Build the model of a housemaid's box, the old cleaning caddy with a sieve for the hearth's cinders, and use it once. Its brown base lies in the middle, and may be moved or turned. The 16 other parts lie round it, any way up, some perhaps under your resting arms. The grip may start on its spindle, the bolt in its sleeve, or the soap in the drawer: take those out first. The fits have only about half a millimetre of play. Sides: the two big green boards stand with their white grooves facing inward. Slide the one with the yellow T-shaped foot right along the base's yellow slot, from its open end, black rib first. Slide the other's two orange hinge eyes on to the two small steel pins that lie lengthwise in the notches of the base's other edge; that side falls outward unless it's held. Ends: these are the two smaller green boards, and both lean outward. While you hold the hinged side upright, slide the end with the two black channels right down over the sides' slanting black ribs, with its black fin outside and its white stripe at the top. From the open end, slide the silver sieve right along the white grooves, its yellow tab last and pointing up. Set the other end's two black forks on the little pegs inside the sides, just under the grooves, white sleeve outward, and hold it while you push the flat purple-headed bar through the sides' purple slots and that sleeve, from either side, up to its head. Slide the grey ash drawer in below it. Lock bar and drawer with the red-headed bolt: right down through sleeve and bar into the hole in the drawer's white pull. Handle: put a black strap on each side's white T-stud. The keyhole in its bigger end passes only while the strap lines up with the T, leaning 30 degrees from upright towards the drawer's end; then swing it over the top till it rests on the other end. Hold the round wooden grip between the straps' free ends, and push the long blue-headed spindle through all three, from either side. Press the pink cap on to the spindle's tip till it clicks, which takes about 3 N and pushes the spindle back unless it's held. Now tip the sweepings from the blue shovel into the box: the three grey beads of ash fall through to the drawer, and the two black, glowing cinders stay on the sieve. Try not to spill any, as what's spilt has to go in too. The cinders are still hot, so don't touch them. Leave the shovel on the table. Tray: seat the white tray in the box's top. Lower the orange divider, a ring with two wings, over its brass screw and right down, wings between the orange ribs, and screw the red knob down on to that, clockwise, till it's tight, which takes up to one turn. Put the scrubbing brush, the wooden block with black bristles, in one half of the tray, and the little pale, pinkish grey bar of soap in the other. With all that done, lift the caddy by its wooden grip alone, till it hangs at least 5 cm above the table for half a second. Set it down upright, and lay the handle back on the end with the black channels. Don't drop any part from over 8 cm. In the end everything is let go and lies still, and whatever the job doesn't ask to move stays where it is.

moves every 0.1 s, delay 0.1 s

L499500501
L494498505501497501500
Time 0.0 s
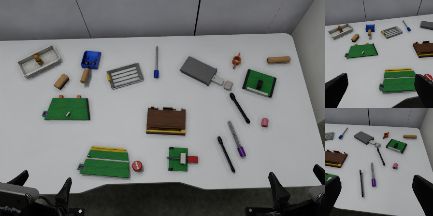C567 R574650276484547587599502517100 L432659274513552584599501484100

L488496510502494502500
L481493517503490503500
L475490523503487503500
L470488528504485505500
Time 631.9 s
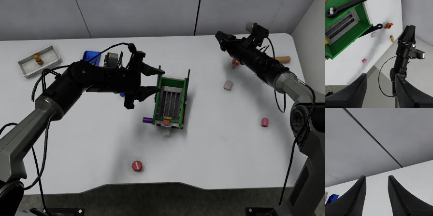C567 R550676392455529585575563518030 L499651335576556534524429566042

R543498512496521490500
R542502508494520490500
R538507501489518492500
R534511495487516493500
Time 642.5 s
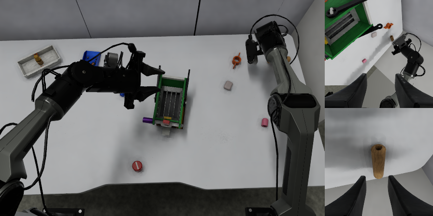C567 R605701387549585520495480598030 L499651335575556534524429566042

R503501502
R503501502
R503501502
R503501502
R502501502
R502501502
hold
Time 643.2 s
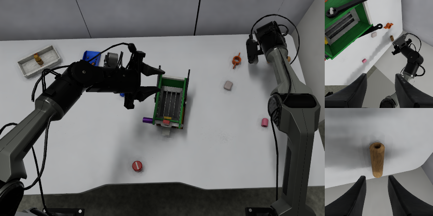C567 R606701388549584521495479598030 L499651335575556534524429566042

hold
hold
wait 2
R505506503
R508512505501499500500
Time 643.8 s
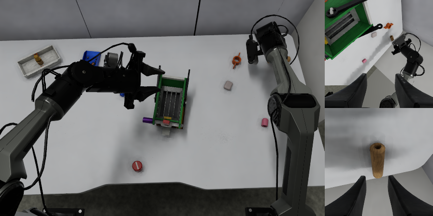C567 R606701388550584521495479598030 L499651335575556534524429566042

R509515505
R508515504
R506512504
R505509504
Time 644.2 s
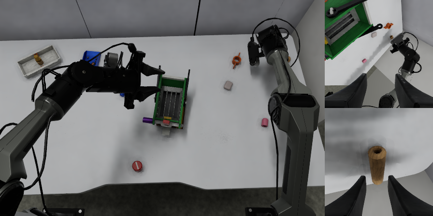C567 R609706389549584521495478598030 L499651335575556534524429566042

R504507503
R504506503
R504506503
R504507502
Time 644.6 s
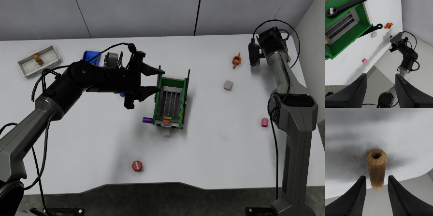C567 R610709390549584522495478597030 L499651335575556534524429566042

R502505501
R501503501
hold
hold
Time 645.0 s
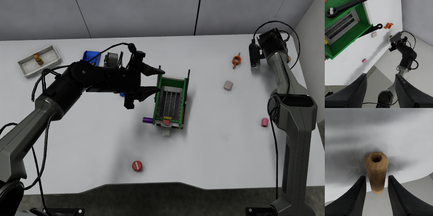C567 R611710390549584522495478597030 L499651335575556534524429566042

hold
hold
R500499500500499500470
R500500500500499500470
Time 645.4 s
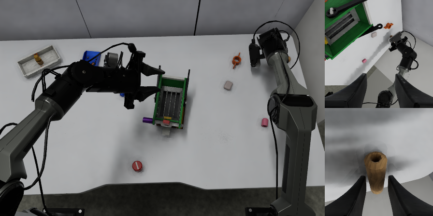C567 R611710390549584522495478597026 L499651335575556534524429566042

R500500500500500500479
R500500499500500500479
R499500499499500500479
hold
hold
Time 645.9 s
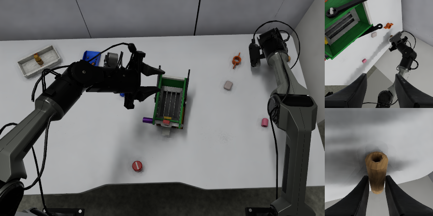C567 R611710391549584522494477597022 L499651335575556534524429566042

R499500498
R500500497
R499500498
R499500498
R499500498
R499500498
R499500498
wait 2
R499500498
hold
R498486498500501501490
R496472499
R488468500505506506490
R479468501510511510490
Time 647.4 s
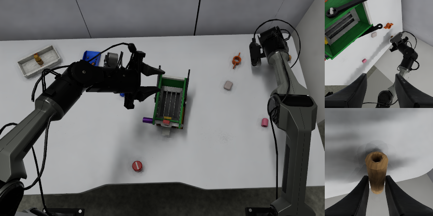C567 R611707391549584522495478597022 L499651335575556534524429566042

R473477502513514513490
R468486503514516514490
R467492502513516515490
R467494501513516515490
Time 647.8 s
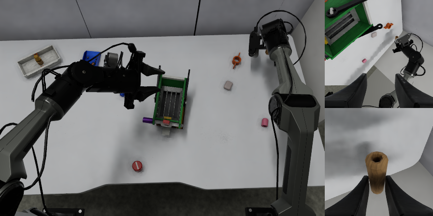C567 R605701391543587525513467594022 L499651335575556534524429566042

R467492502513516515490
R467490503513517515490
R466490503512517516490
R466490502512517516490
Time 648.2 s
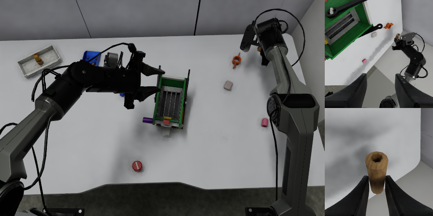C567 R597699391536589528535459585022 L499651335575556534524429566042

R467490501511517516490
R467490500511517516490
R467490500511517517490
R467489500510517517490
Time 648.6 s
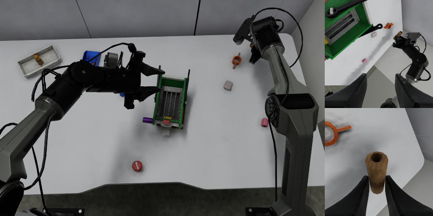C567 R588698391528591531556458571022 L499651335575556534524429566042

R466489500510518517490
R466489499509518517490
R466489499509518517490
R466488498508518517490
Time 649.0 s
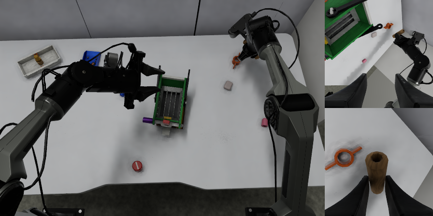C567 R580696390520592534575463554022 L499651335575556534524429566042

R467488498508518518490
R467488497507518518490
R467488497506518518490
R467487497506518518490
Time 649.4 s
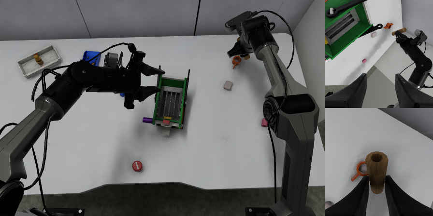C567 R571693389512592537590474535022 L499651335575556534524429566042

R467487496505518518490
R467487495505518518490
R467487494504518518490
R467487494504518518490
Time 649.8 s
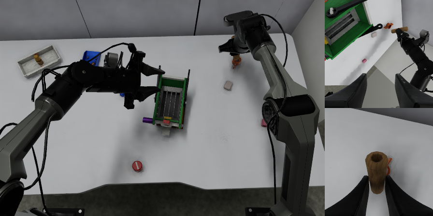C567 R563691388505592539598489515022 L499651335575556534524429566042

R467486494504518518490
R468486494503518518490
R468486494502518518490
R469486493502518518490
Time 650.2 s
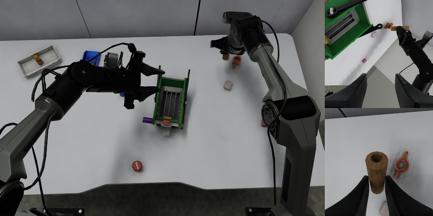C567 R555688385498591541600505494022 L499651335575556534524429566042

R469486492501518518490
R469485492501518518490
R469485492500518519490
R469485491500518519490
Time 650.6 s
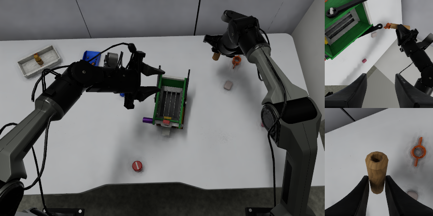C567 R547685383491590542594522474022 L499651335575556534524429566042

R469485490499518519490
R469485490498518518490
R470485490498518518490
R470485489497518518490
